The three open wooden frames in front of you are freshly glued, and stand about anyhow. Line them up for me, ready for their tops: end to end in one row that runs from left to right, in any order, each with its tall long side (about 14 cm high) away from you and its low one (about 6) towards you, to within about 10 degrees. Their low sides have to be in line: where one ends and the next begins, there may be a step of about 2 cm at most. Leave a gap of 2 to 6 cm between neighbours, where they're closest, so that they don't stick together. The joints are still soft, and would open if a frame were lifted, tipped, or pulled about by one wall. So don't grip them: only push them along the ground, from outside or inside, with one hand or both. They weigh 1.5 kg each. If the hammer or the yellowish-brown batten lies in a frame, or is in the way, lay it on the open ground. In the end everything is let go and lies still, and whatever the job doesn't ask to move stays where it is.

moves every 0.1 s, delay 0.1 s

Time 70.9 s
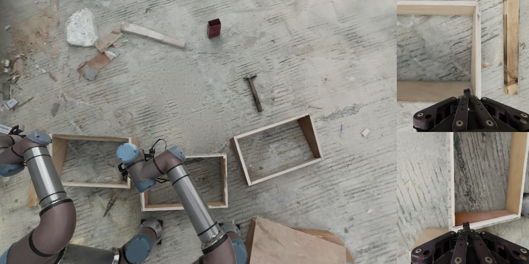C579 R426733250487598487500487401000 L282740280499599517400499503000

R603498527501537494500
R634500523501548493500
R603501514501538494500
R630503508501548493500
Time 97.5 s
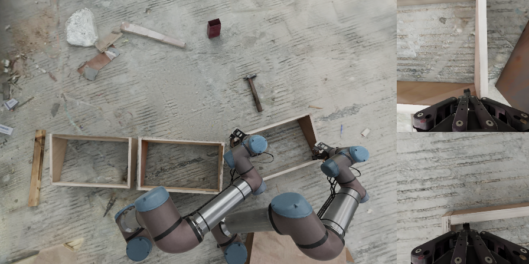C579 R685772263500600500402500479000 L565754286501598518405507468000

R500500483 L488501500499502503500
R497499480500502500500 L492500499500503502500
R496497477500503500500 L494499498500504501500
R495498476 L495497497500504500500
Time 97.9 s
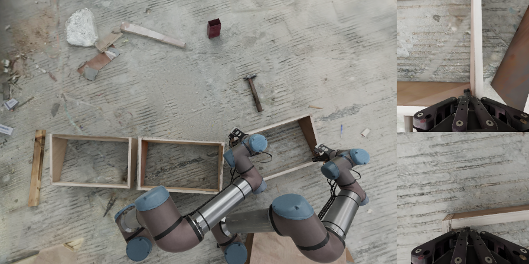C579 R685772260500600500402500480000 L562754286497598517405503469000

R494499475 L496497497500504500500
R494499475500503500500 L496496496500505500500
R494499474 L497496496500505499500
R494499474 L497496496500505499500
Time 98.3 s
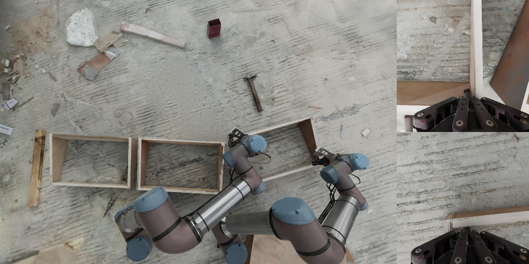C579 R684772255500600501402500482000 L561754285498598517404503473000

R494499474499503500500 L497496496500505499500
R493499475 L497497496500504499500
R493499475 L497497496500504499500
R493499475499503500500 L497497496500504499500
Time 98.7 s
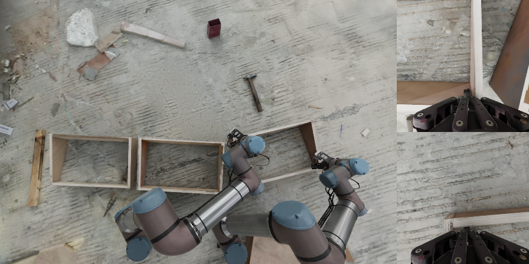C579 R682771250500600501401500484000 L561754284499598517403503476000

R493499475 L498497496500504499500
R493499474 L498497495500505500500
R493499474500503500500 L498498495500505500500
R493499474 L498498495500505500500
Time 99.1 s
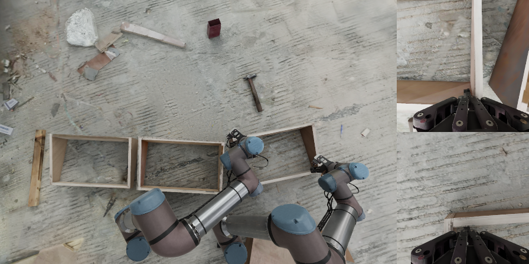C579 R680771243499600500401499486000 L560754283500598517402504480000

R493500475 L498498495500505499500
R492500475500503499500 L498498495500504499500
R492500475 L498498495500504499500
R492500475 L498498494500504499500
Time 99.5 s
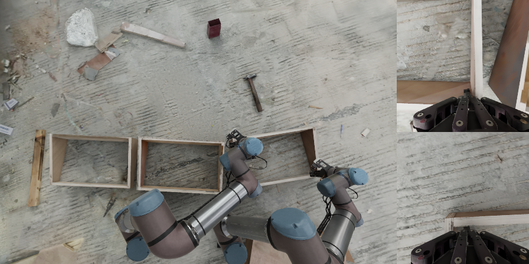C579 R678771238500600500401500488000 L560753282501598518401504484000

R492499475500503500500 L498498494500504499500
R491499475 L498498494500504499500
R491499475500503500500 L498498494500505499500
R491499475 L498498494500505499500
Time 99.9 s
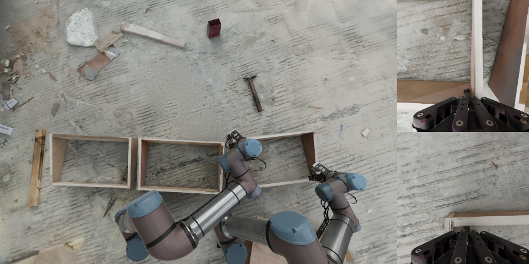C579 R676771232500600500400500490000 L559753281503598518401505487000

R491500475500503500500 L498498494500505499500
R491500476 L498498494500504499500
R491500476499503500500 L497498494500504499500
R491500476499503500500 L497498494500504499500
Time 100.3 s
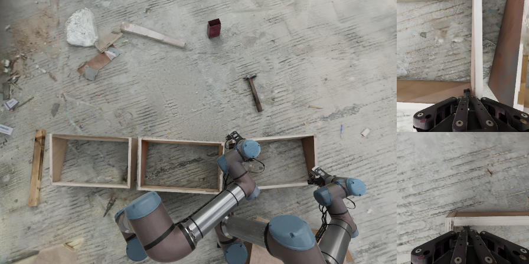C579 R674770227500600501400500492000 L559753280504598517401506490000

R491500475499503500500 L497499494500504499500
R491500475 L497499494500504499500
R491499475500503500500 L497499493500504498500
R491500475500503500500 L496499493500504498500
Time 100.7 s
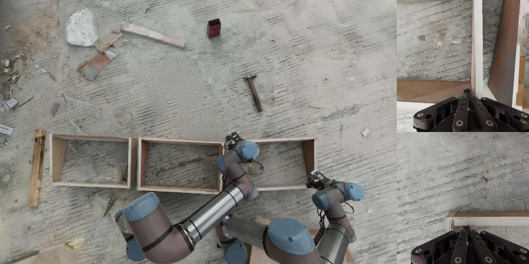C579 R671770221500600500400500494000 L558753278505598517400507494000

R491500475500503500500 L495499493500504498500
R490500476500503500500 L495499493500504499500
R490499476500503500500 L494498493500504499500
R490499475500503500500 L494498494500504499500
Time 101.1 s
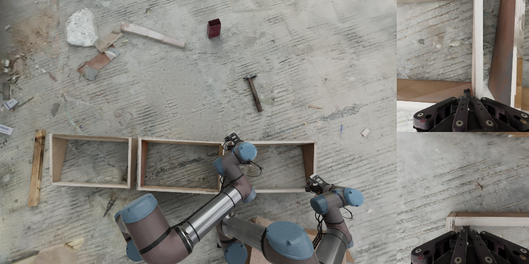C579 R669770216500600500400500496000 L558753277507598517400508497000

R491499475500503500500 L494498493500504499500
R491499475499503500500 L494499494500503499500
R491500476499503500500 L494499494500503498500
R491500476499503500500 L494499494500503498500
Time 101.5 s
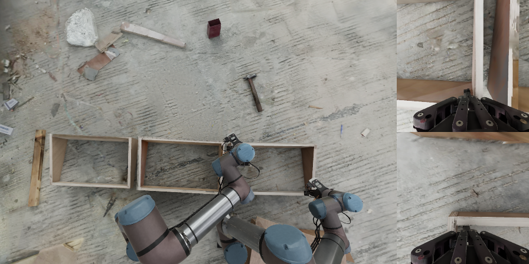C579 R666770210500600501400500499001 L557753275509598517400509501000

R493499486 L500498494
R495497497500500499500 L506496494
R497494504 L510492494
R498491509500498500500 L513487493
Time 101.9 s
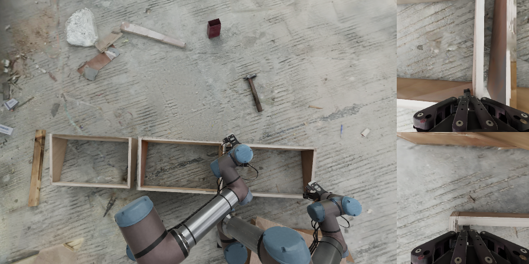C579 R665770207500600500400500501001 L556753273510598517401510502000

R499488511 L513482492
R499486511 L511479492500500499500
R500482508 L508476494
R500480506 L506474496
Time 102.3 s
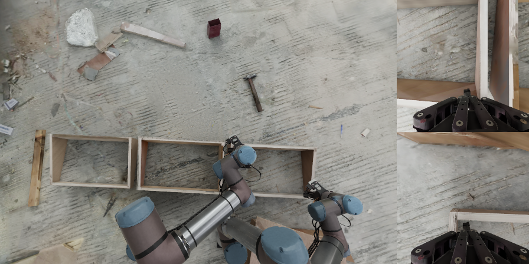C579 R664767209500600500400500499001 L559750272511598517401510503000

R500478504 L504473497
R500476502 L502473498
R500475502 L501472498
R500476501 L501473499
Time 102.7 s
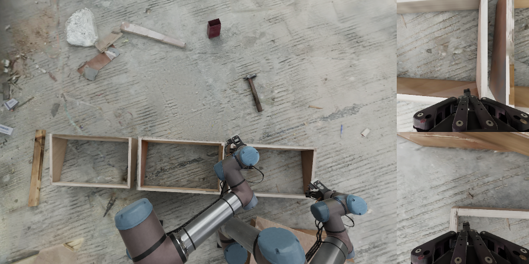C579 R664762210499600500400499499001 L560745271511598517401511503000

R500476501500499499514 L499474499500500499514
R500476501500499499506 L497476500500500499507
R500475501500499500540 L493478500500500499540
R500475501500500500540 L489480500500500499540
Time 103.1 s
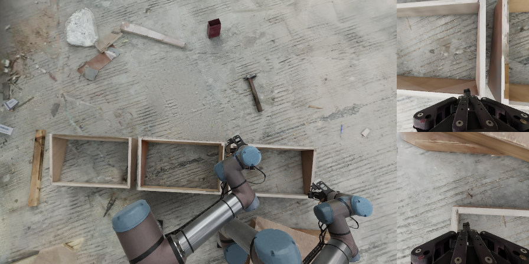C579 R664757210500600500400500499001 L560740271511598517401511503000

R500474500500500500540 L485482501500500499540
R500474500500500500540 L484483501500500500540
R500474500500500500540 L482485501500500500540
R501475500500500500534 L482485500500500500538
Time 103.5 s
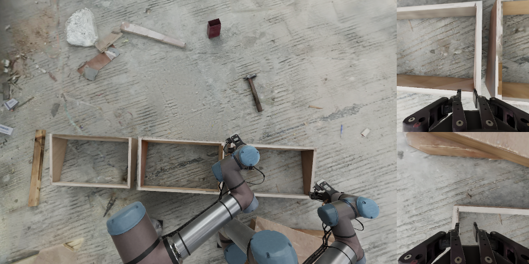C579 R664750210500600500400500498039 L557735271512598517401511503035

R501475501500500500520 L481486500500500500524
R501475501500500500517 L481486500500500500518
R500479501500500500533 L484488500500500500535
R500483500500500500524 L488490500500500500529
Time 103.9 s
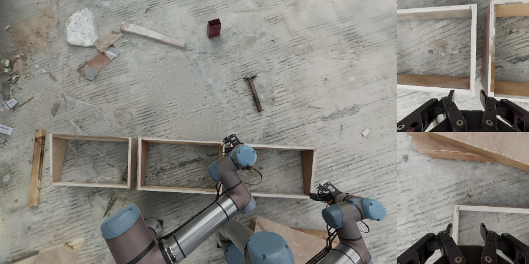C579 R664744210500600500400500498065 L553732271512598517401511503063

R500488500500500500521 L491492500500500500521
R500491500500500500521 L493494500500500500522
R500493500500500500511 L494495500500500500515
R500494500 L495496501
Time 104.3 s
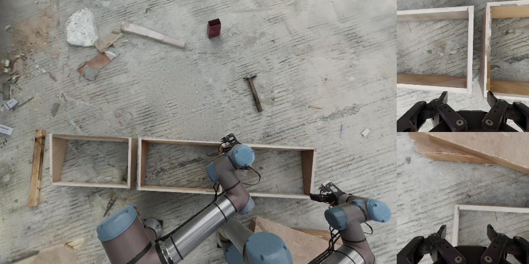C579 R664741210500600500400500498087 L551730271511598517401511503087

R500494500 L495496501
R500495501 L495496501
R501495501 L496496500
R501495501 L496496500
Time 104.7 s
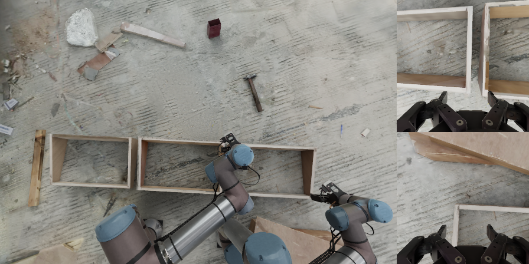C579 R664740210499600500400499498087 L550730271511598517401511503088

R501495500 L496496500
R500495500 L496496500
R500495500 L496496500
R500495500 L496496500
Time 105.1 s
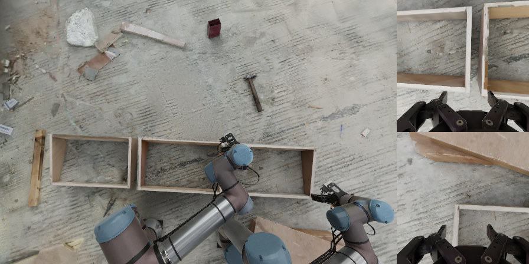C579 R664739210499600500400499498087 L549729271511598517401511503088

R500495500 L496496500
R500496500 L496497500
R500498501 L497497500
R501499501 L498498500
